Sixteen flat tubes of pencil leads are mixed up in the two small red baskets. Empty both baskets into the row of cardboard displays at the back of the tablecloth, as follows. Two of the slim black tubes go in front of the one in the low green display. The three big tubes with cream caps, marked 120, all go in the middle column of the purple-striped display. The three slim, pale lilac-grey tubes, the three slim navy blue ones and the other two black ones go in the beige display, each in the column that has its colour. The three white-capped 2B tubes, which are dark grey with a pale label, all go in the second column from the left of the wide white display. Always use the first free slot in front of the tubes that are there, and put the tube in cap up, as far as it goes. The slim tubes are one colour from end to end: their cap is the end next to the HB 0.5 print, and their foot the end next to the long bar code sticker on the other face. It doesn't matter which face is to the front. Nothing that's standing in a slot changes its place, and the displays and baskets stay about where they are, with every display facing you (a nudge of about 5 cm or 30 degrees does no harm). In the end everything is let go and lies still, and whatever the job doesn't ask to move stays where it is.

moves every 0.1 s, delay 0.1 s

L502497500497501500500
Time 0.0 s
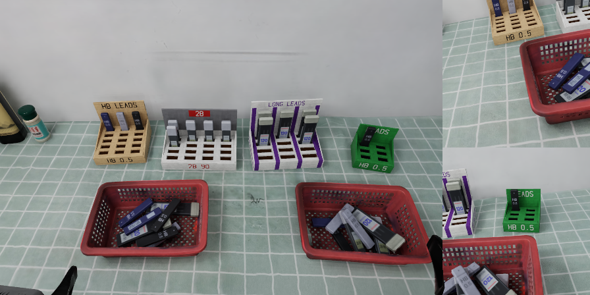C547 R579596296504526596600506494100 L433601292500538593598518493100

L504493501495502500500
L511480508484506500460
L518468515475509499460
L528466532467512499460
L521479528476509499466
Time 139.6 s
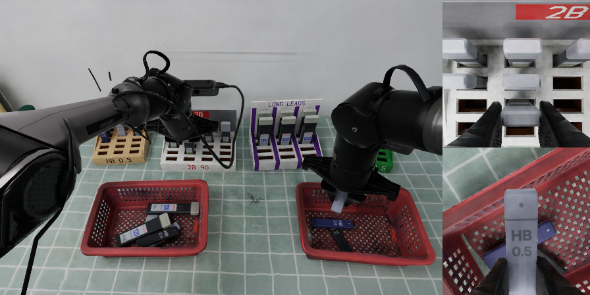C547 R548614327519597515588490454017 L478621371500590543600502496022

R461478535526453466490 L502500500500501500511
R444478531527453470490 L500493495500501500507
R430480525527452474490 L499486490499501501500
R421487513524453478490 L500476484498501500500
R418492502522455481490 L503466479498502498500
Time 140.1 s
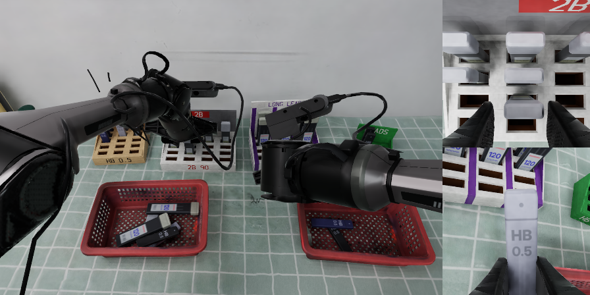C547 R530605338529570565590457506017 L477620369500591542600502496032

R422499491518459485490 L500471474494497492500
R425504484514462488490 L496481470490492487500
R443508483509471491490 L497484456481485474500
R460509485505479494490 L499481443473481463500
R479510490502488496490 L509466441472481454508
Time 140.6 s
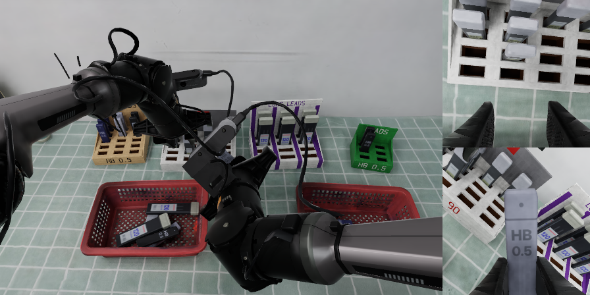C547 R502603335499549587570438536017 L477611357513594531598484508032

R490510494500494497490 L519453445475482450508
R495510496499497497490 L521453461483487458500
R497510496499498498490 L518458474490491467500
R497509496499498498490 L512473486495496481500
R498508496499498498490 L507484491498500490500
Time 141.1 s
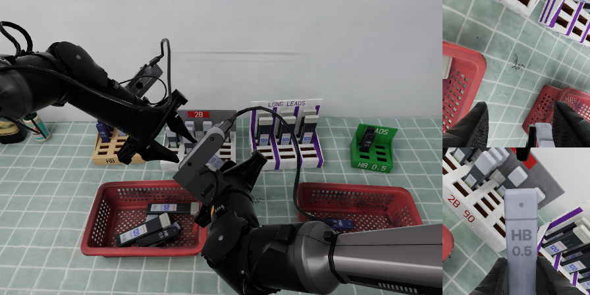C547 R499604334494547588567436539017 L482596341557580517570441540039

R499507497499498498490 L504491495499501495500
R499505498 L502494495500502497500
R498503498 L502494496
R499502499 L502494496
L502495497
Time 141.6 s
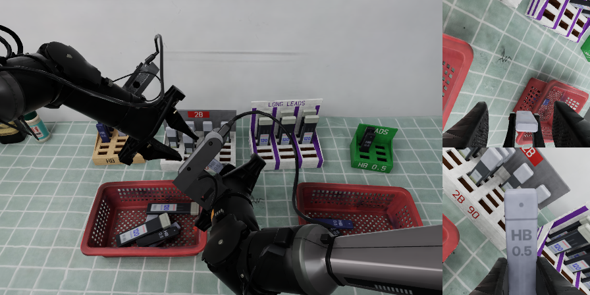C547 R499605334494548587565436540017 L483594341561577517567438541039

L501496498
L500498499
hold
hold
hold
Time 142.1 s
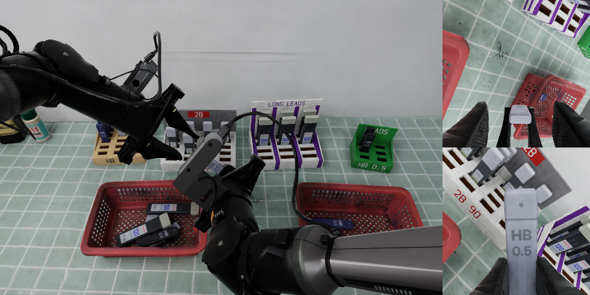C547 R499606333494548587565436540017 L483592340563576516566437540039

hold
L504504502
L507509503501499500500
L513513500
L518517497501500500500
L522518495
L522518494
L518515496
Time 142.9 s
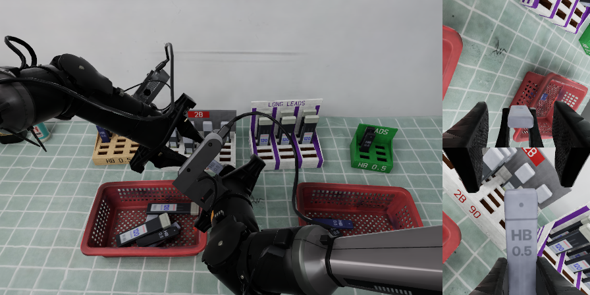C547 R499606333494548587565436540017 L489596338563576516566436540039

L513513498
L508506497500500500500
L504502496499501500500
L503501497
L503501498
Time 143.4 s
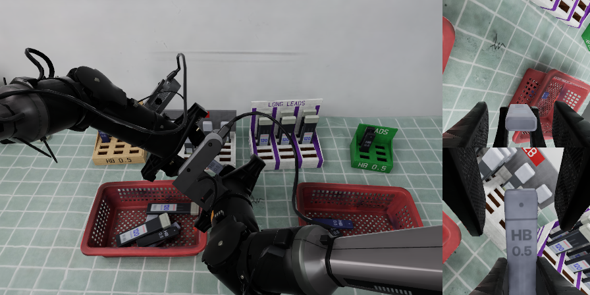C547 R499606333494548587565436540017 L492599336564576516566436540039

L502501499500500500461
L502501499500500500461
L502501499500501500477
L502500499500501500484
L502500499500500500484
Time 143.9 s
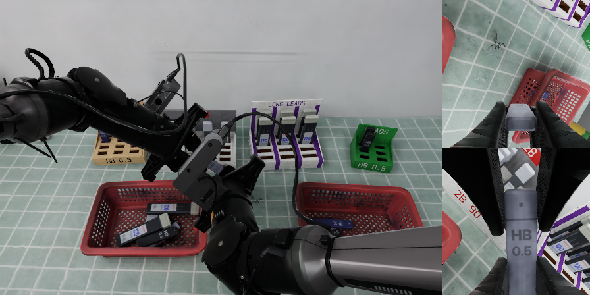C547 R499606333494548587565436540017 L492599336564576516566436540017

L502500500500500500484
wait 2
R504496500500502500519
R508493499500505501519
R510489491500504499515
R513484483500503497500 L498500502
R523483489498505491500 L496500503
R534486498495507487500 L495500504501499500490
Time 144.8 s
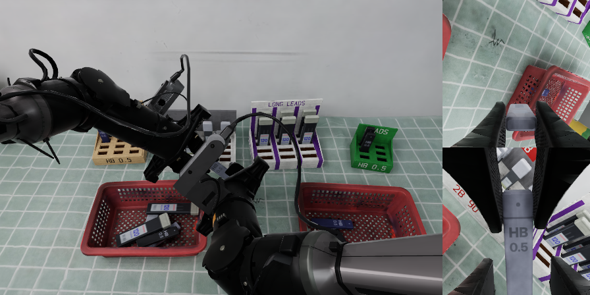C547 R500603330496549587565435540035 L493599335564576515566436539017

R556493509487511479500 L486497514505502505490
R573496517481514474500 L478495522509505511490
R581501513472512473495 L460495537514508520490
R582505505465509474495 L447498545516509526490
R572511493458501480500 L436502549516507530490
